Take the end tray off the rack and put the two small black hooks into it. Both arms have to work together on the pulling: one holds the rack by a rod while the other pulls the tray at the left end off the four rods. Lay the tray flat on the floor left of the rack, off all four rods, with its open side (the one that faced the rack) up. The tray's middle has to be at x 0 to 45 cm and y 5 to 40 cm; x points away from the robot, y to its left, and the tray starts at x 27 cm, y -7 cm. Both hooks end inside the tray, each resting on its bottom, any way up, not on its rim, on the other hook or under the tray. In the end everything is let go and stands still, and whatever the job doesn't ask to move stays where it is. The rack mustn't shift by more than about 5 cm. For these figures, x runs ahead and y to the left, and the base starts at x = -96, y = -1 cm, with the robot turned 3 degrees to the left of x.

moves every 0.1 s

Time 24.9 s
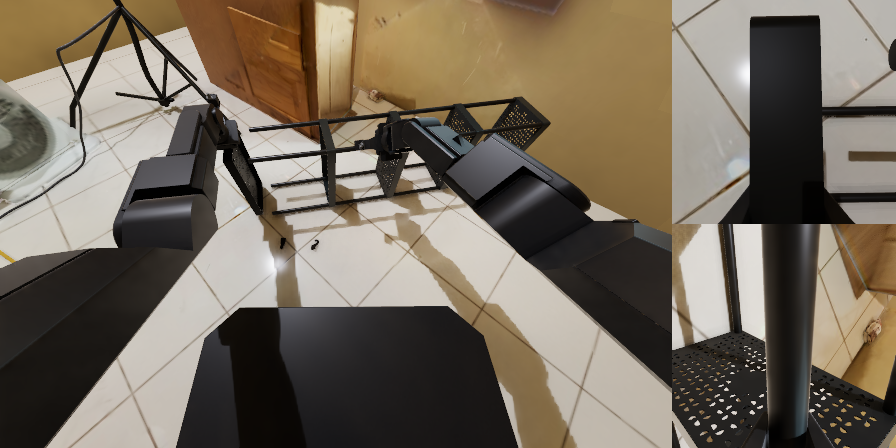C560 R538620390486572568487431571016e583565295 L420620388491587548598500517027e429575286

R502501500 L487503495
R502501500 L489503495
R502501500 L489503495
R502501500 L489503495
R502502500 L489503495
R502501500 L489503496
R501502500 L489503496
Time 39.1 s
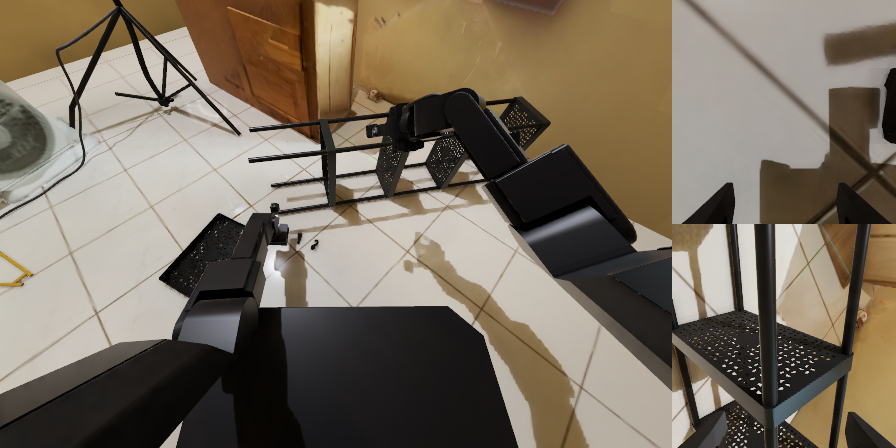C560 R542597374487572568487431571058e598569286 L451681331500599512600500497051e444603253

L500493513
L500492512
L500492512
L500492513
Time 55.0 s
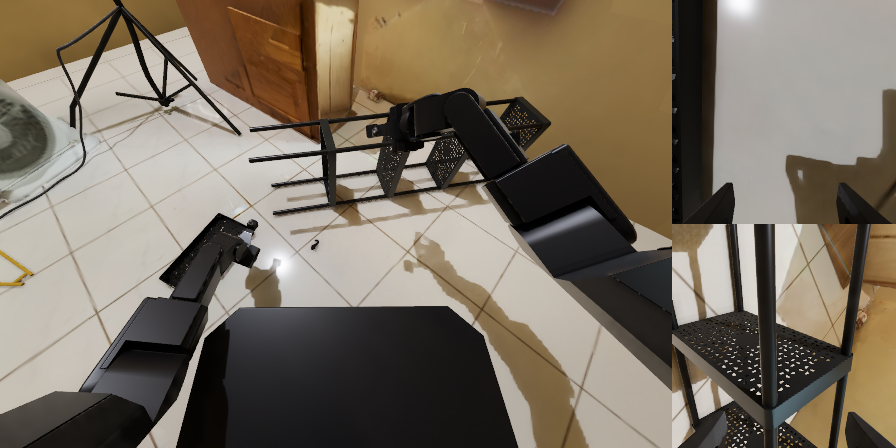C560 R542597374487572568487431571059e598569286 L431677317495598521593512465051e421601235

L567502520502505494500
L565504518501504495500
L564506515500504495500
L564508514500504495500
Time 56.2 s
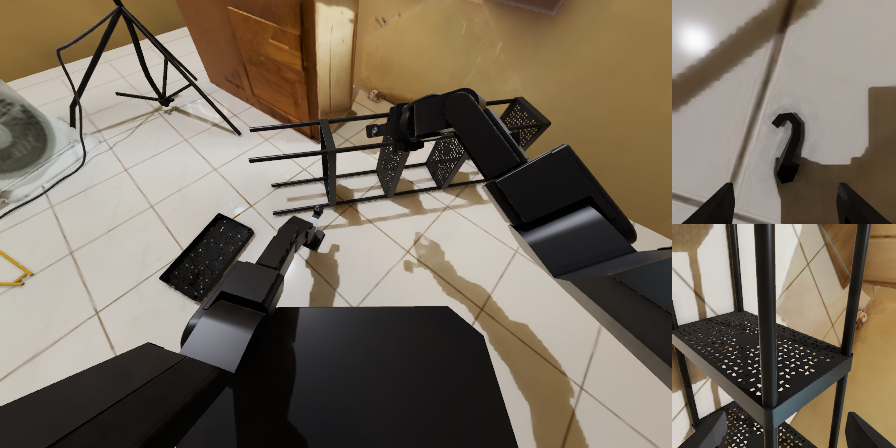C560 R542597374487572568487431571059e598569286 L482679332511597523590500456051e448603254

L499502499
hold
L499502499
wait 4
L500504500
L500507501
L501506501
L502505501500501499500
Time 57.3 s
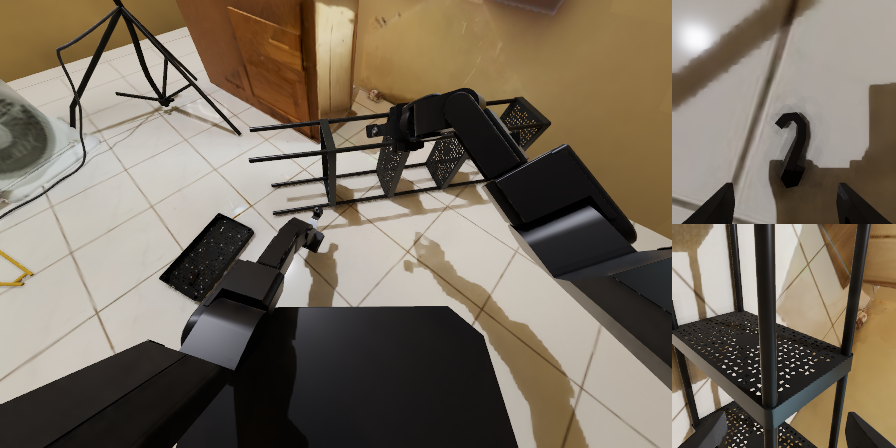C560 R542597374487572568487431571059e598569286 L482681332510597523590501456051e448603255

L505505502
L504506500
L504506501
L505507501
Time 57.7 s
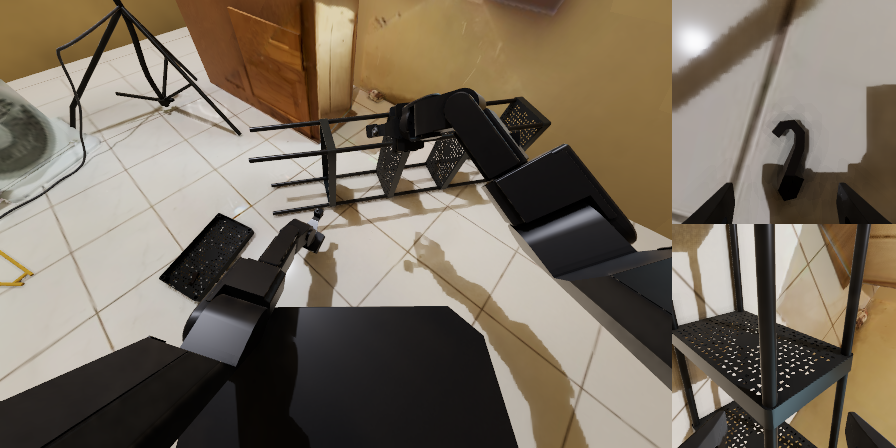C560 R542597374487572568487431571059e598569286 L482684332511597524589500455051e449602257

L504506501
L504506501
L504507501
L504506501
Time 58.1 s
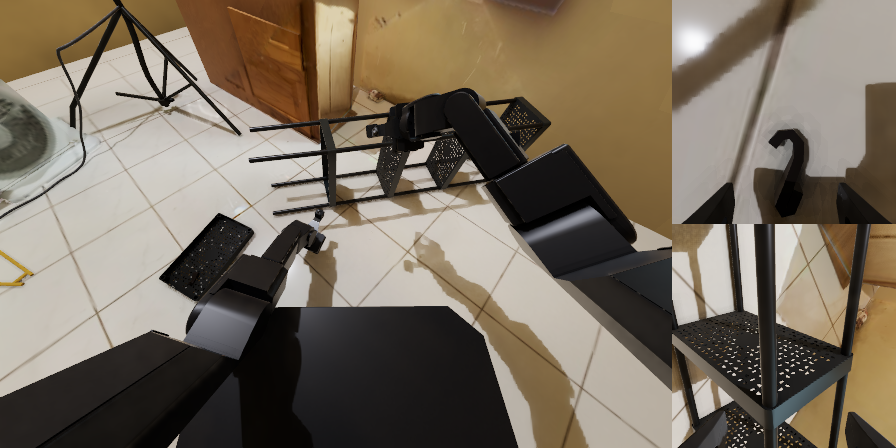C560 R542597374487572568487431571059e598569286 L483686333511597524589500455051e450601259

L504506500499501500500
L504507501e501495511
L503506501
L501505501
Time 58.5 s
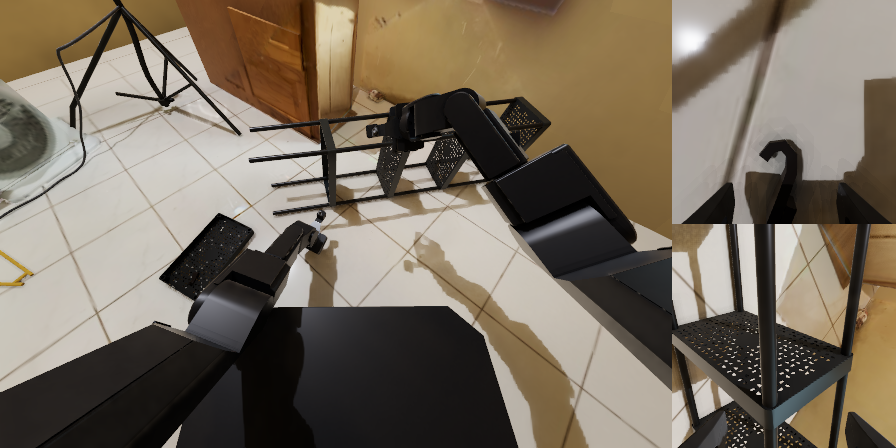C560 R542597374487572568487431571059e598569286 L484688333512597523589500454051e450599263

L500506500
L501506499
L503505499
L504504500
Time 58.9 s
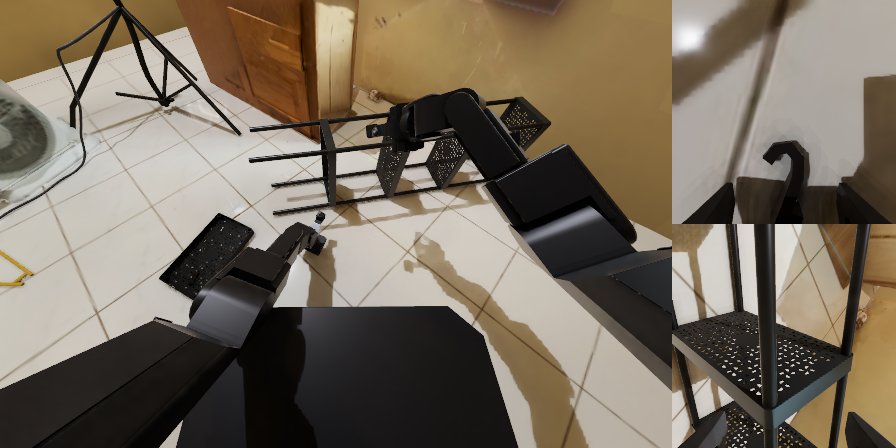C560 R542597374487572568487431571059e598569286 L483690333511597523589500455051e451598264

L503504501
L503505501
L502505500
L500500500
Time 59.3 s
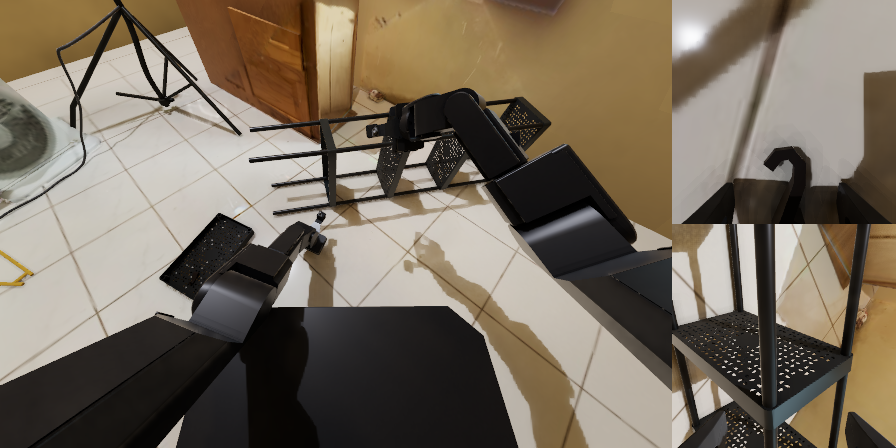C560 R542597374487572568487431571059e598569286 L484690334511597523589501454051e451598266

L500500500500500500500
L498501497
L499501499
L499502499
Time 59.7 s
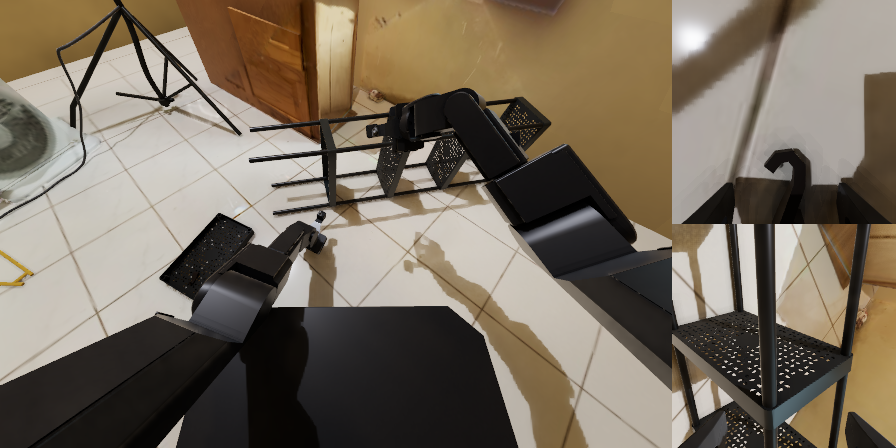C560 R542597374487572568487431571059e598569286 L484690334511597522589501454051e451598266

L499501499
L499500499500500500460
L499499499500500500460
L499500499500500500463
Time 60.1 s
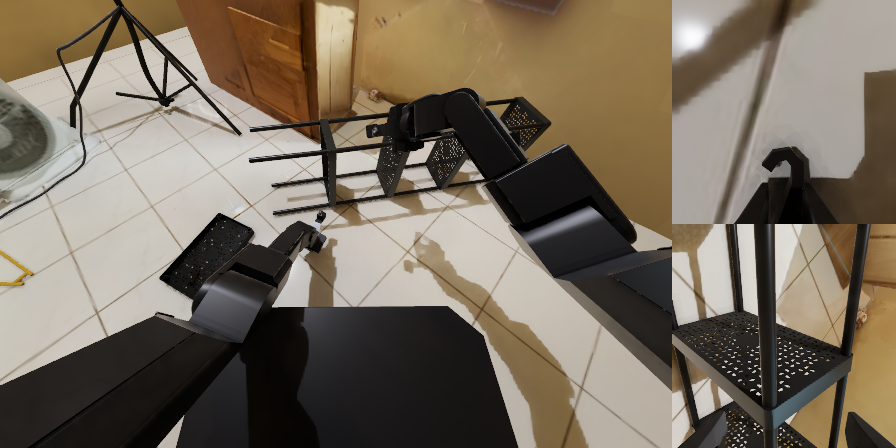C560 R542597374487572568487431571059e598569286 L484690333511597522589501454015e451598266

L499500499500500500483
L498489498500500500487
L499477499500500500487
L492468500503499499487
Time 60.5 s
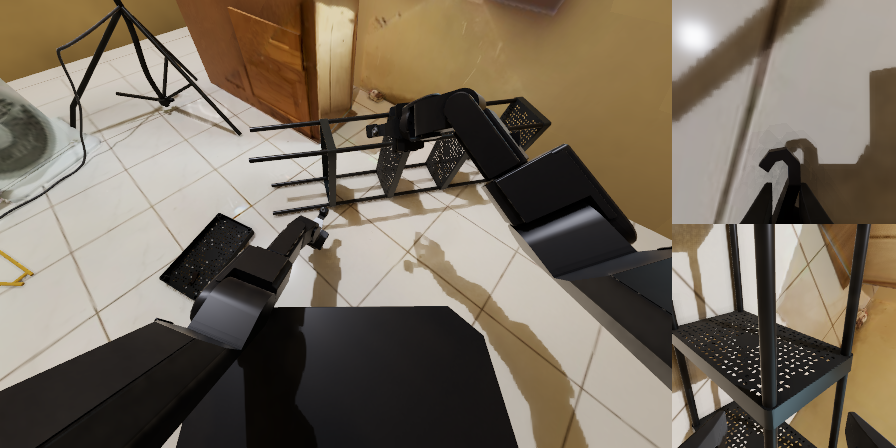C560 R542597374487572568487431571059e598569286 L485684334510597520588501453013e450599262

L480469496503497500490
L463474495503495501490
L455479494503493501490
L440489492504492503490
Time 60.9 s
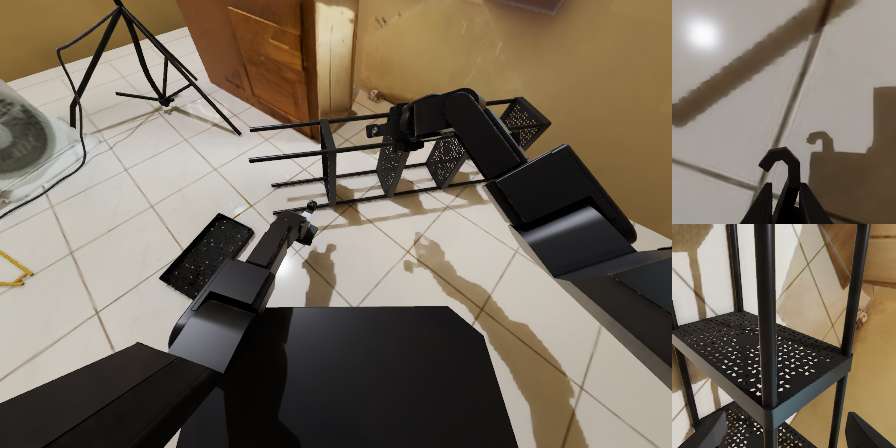C560 R542597374487572568487431571059e598569286 L474674333507597524591504459013e442602253

L431498489503491504490
L426504484502490505490
L426504485502489505490
L428502485502490505490
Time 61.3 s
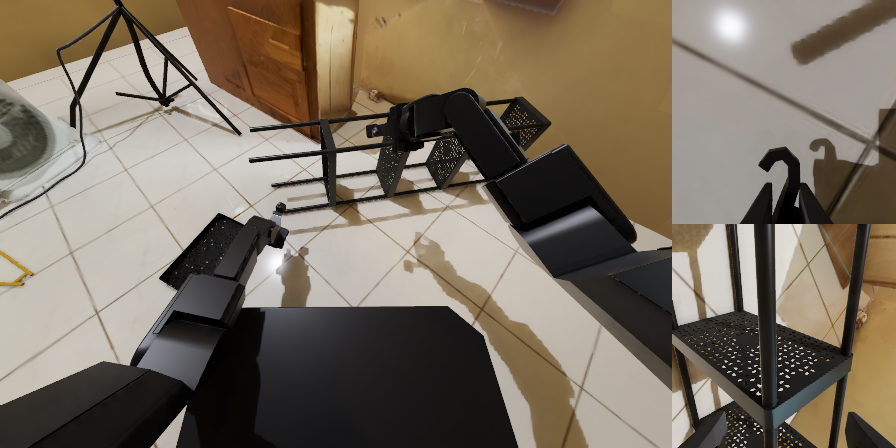C560 R542597374487572568487431571059e598569286 L449674330498596528595510471013e430602245

L428502485502490505490
L426502485502490505490
L426503483501490505490
L426504482501490505490
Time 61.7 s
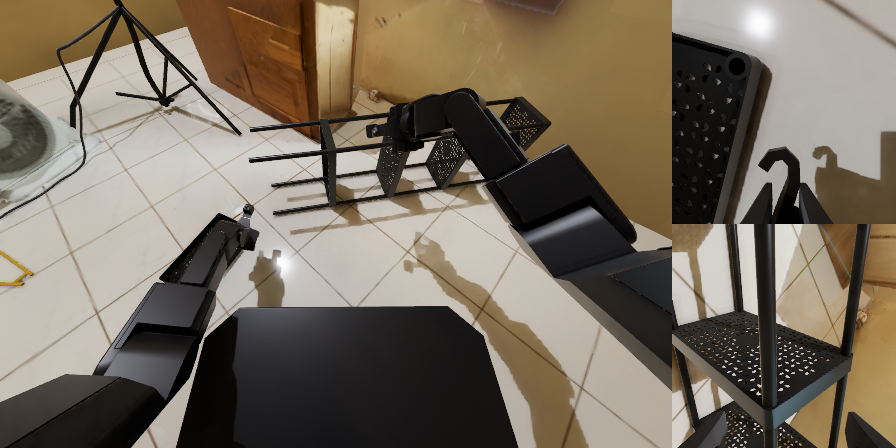C560 R542597374487572568487431571059e598569286 L424672329489594532597517483013e420600240

L425505481501490505490
L426509478499489505490
L428510478499490505490
L442515481499492504490
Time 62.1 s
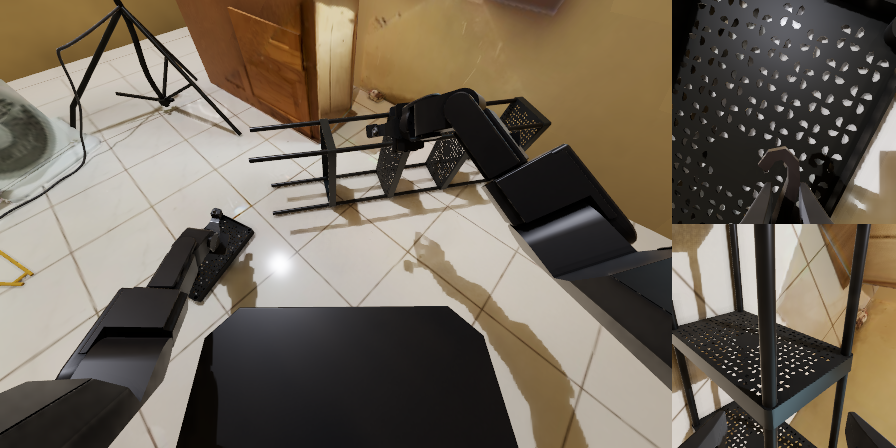C560 R542597374487572568487431571059e598569286 L402673326481592534597522494013e413596238

L452519484499493503490
L469523491498495502490
L478522497499496501490
L487518499
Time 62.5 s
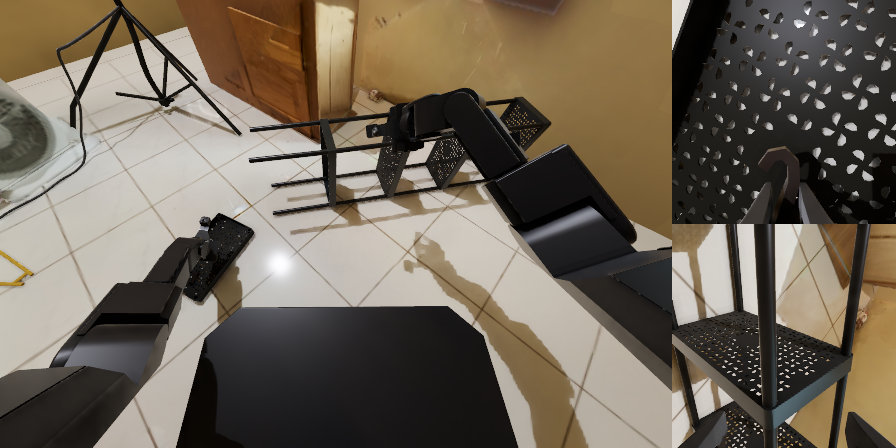C560 R542597374487572568487431571059e598569286 L390682323477591533597525501013e411594243

L494519494
L499515494
L502510496
L503504500
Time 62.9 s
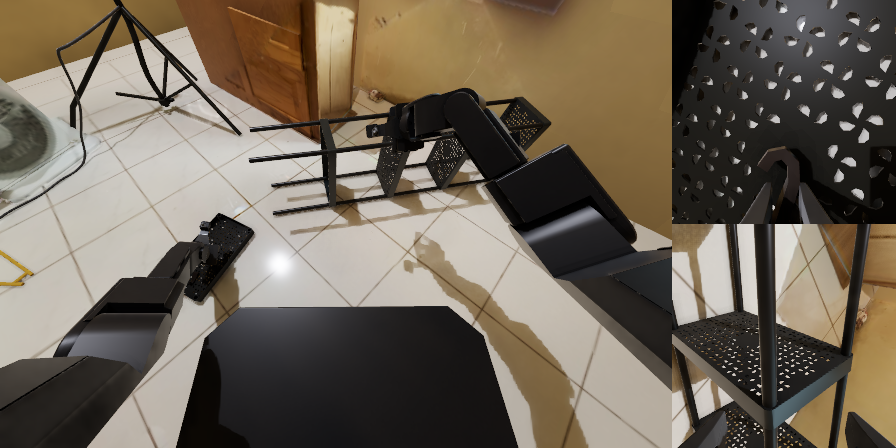C560 R542597374487572568487431571059e598569286 L388686321476592531597525501013e412593247

L503502502
L503501502
L503501502
L503501502
L503501502
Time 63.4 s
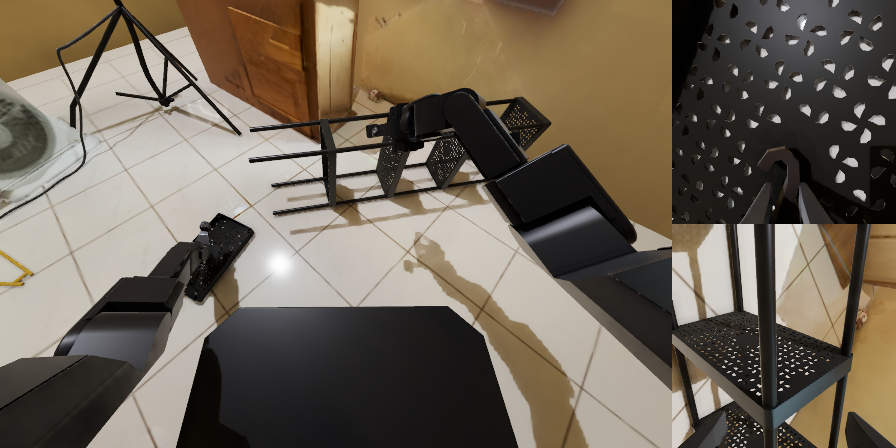C560 R542597374487572568487431571059e598569286 L388687321476592531597525501013e412593247

L503500502
L504500502
L503500502
L503500502
L503501502
L503500502
L503500502
L503500502
L504500502
L504500502
L503500502
L503501501
L503501502
L503500502
L504500502
L504500502
L504500502
L503501502
L503501501
L503500502500501500528
L504500502500501500528
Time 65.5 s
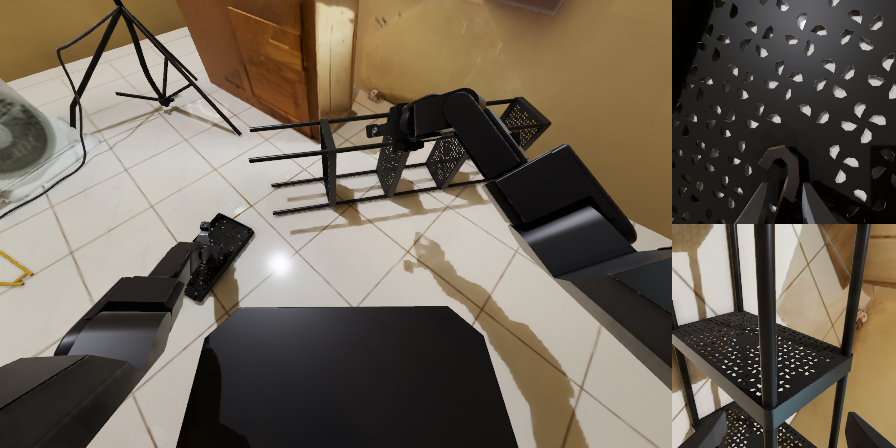C560 R542597374487572568487431571059e598569286 L388687321475592531597525501017e412593247

L503500502500500500523
L504500502
L504500503
L504500503
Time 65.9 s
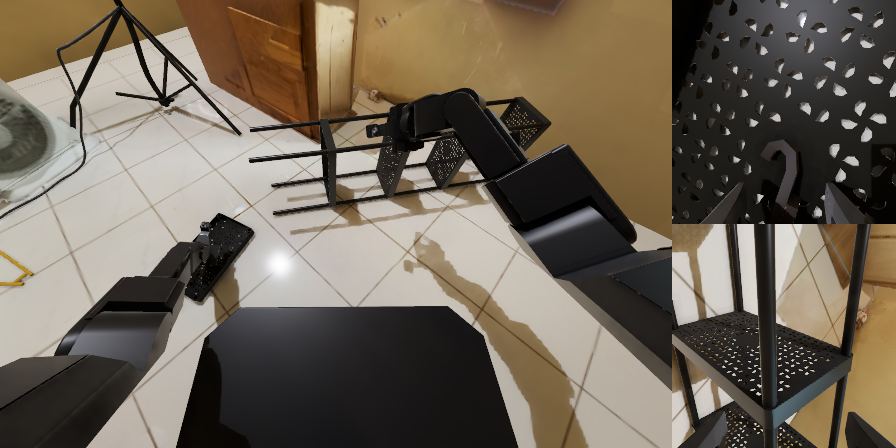C560 R542597374487572568487431571059e598569286 L388687321475592530597526501039e412593247

L503500503
L504489503
L503478503
L504462503504501499500
L498454495
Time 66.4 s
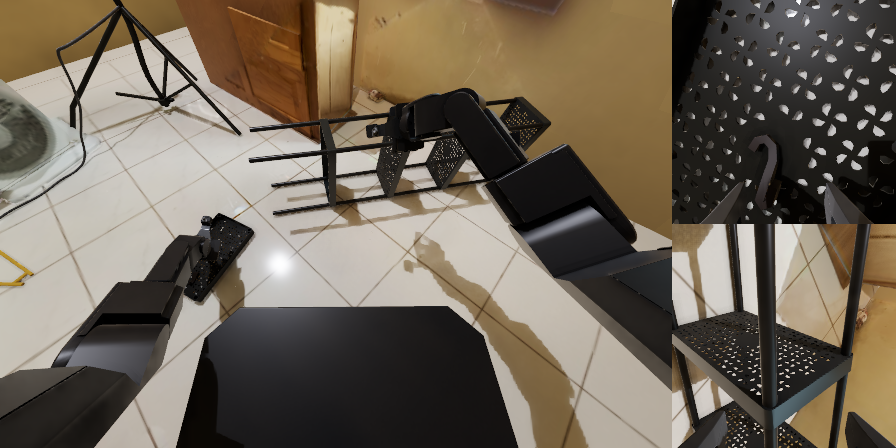C560 R542597374487572568487431571059e598569286 L392681322477593528597523501039e412594243

L493450491503501502500
L495448494503501502500
L499459497503501502500
L498470497504501502500
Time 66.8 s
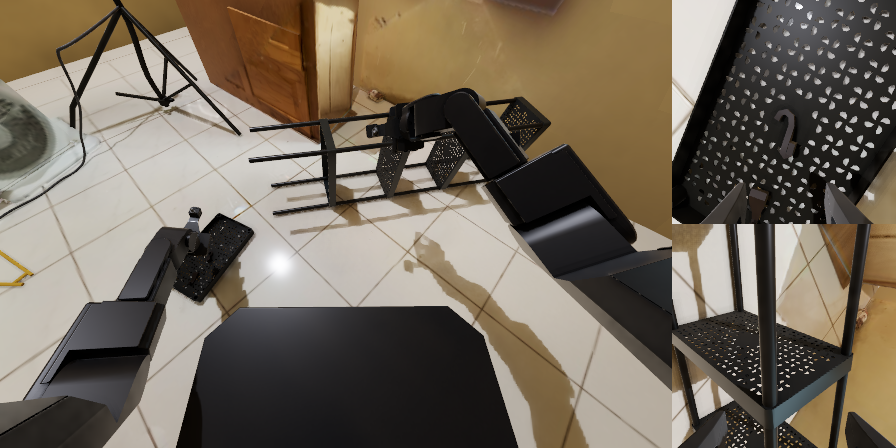C560 R542597374487572568487431571059e598569286 L392664320476593529597524501039e408594231

L496486495
L493494493
L491498493
L492499493
L492499492
L492499493
L492499493
L492499493
L492499493
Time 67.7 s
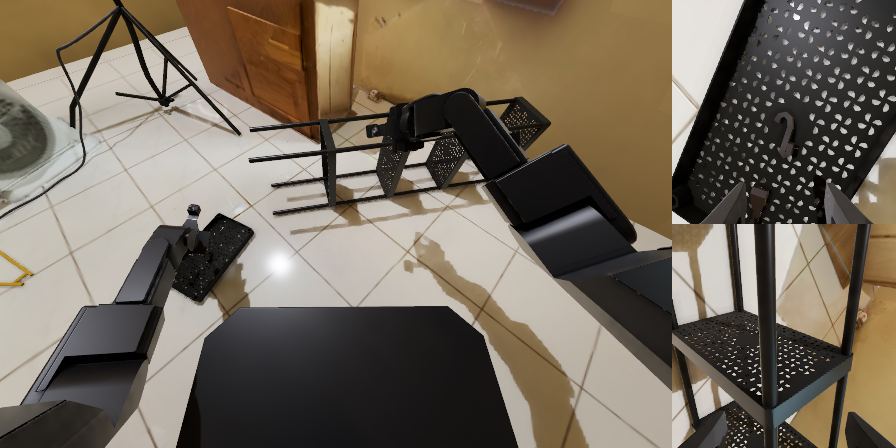C560 R542597374487572568487431571059e598569286 L393661320476592531597525501039e408594229

L491499493
L493500494
L497500497
L499500498
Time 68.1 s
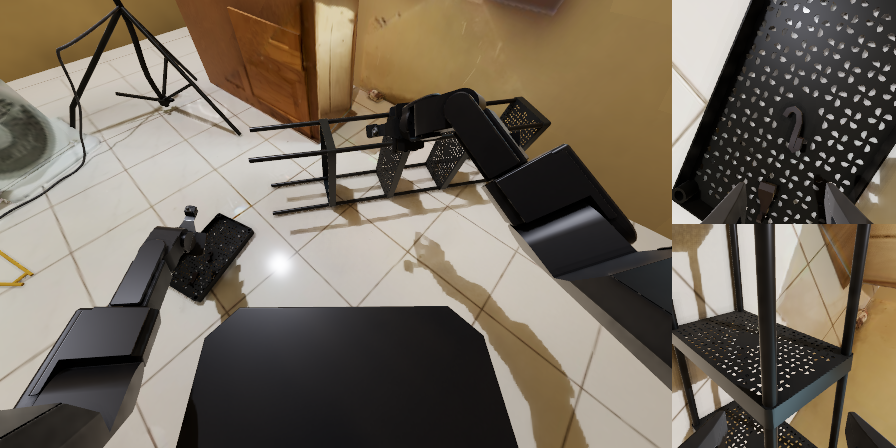C560 R542597374487572568487431571059e598569286 L392660319476592531597525501039e407594229

L499500498
L499500498
L499500498
L499500498
L499501498
L499501499
hold
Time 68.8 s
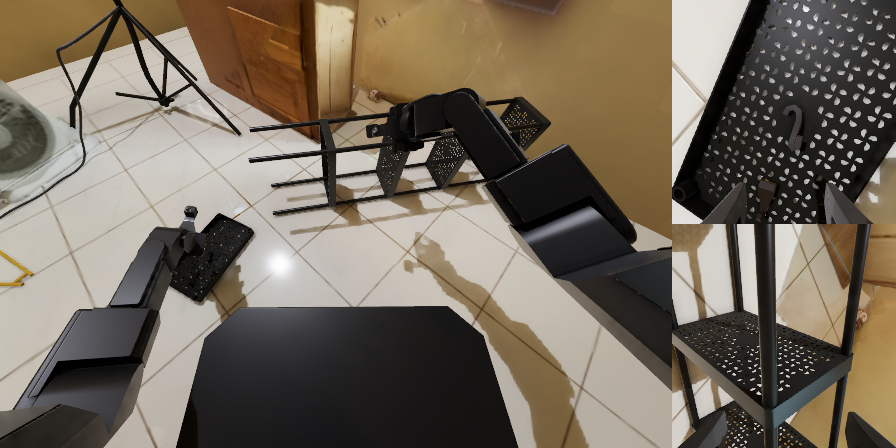C560 R542597374487572568487431571059e598569286 L392660318476592531597525501039e407594228

hold
hold
hold
hold
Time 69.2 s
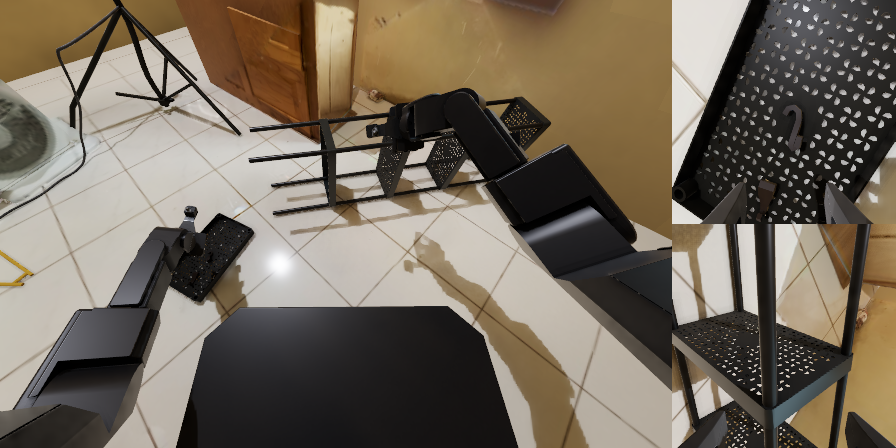C560 R542597374487572568487431571059e598569286 L392660318476592531597525501039e407594228

hold
hold
hold
hold
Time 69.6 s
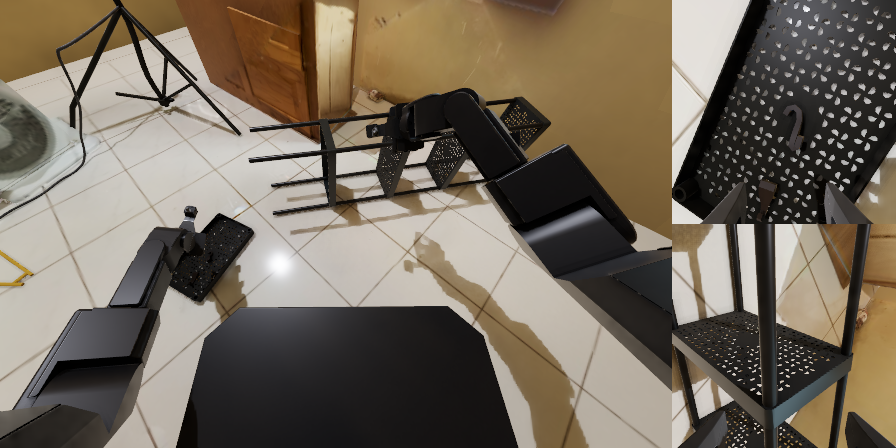C560 R542597374487572568487431571059e598569286 L391660318476592531597525501039e407594228

hold
hold
hold
hold
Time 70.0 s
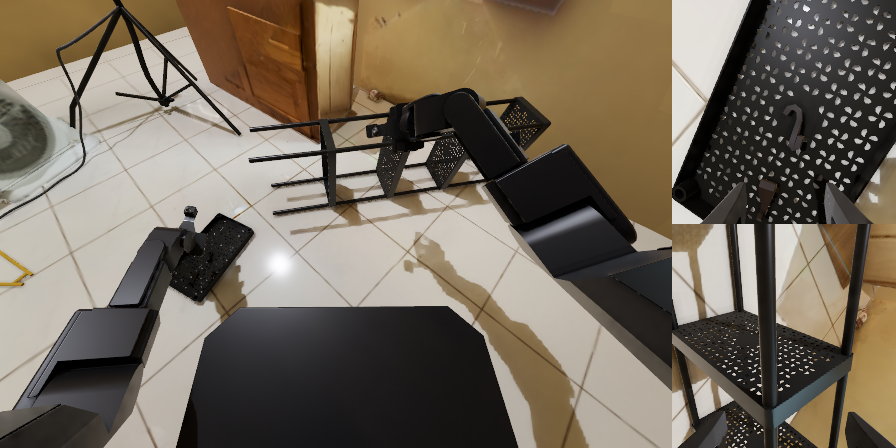C560 R542597374487572568487431571059e598569286 L391660318476592531597525501039e407594228

done
